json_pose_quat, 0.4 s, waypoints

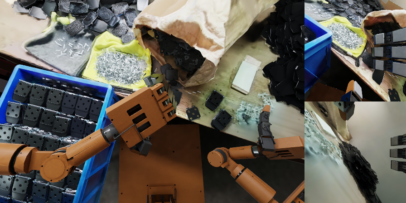R 319 -437 103, 93 -1 -38, 2 100 1, 114, tips -129 -30 147, -227 -163 110, -205 -195 107, -177 -221 95. L 332 84 120, 23 36 -90, 96 -24 15, 65, tips -132 54 134, -158 129 129, -134 157 129, -107 180 117. Camera 271 62 636, 17 -1 -98, -2 -100 1
{"right": {"position": [0.319, -0.437, 0.103], "rotation": [0.558, 0.009, 0.830, -0.003], "gripper": 0.114, "thumb": [-0.129, -0.030, 0.147], "index": [-0.227, -0.163, 0.110], "middle": [-0.205, -0.195, 0.107], "ring": [-0.177, -0.221, 0.095]}, "left": {"position": [0.332, 0.084, 0.120], "rotation": [0.070, -0.758, -0.613, -0.211], "gripper": 0.065, "thumb": [-0.132, 0.054, 0.134], "index": [-0.158, 0.129, 0.129], "middle": [-0.134, 0.157, 0.129], "ring": [-0.107, 0.180, 0.117]}}

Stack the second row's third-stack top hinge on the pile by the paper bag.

{"right": {"index": [-0.226, -0.162, 0.111], "middle": [-0.203, -0.194, 0.109], "ring": [-0.176, -0.221, 0.095]}, "left": {"position": [0.336, 0.208, 0.131], "rotation": [0.044, -0.730, -0.650, -0.210], "gripper": 0.064}}
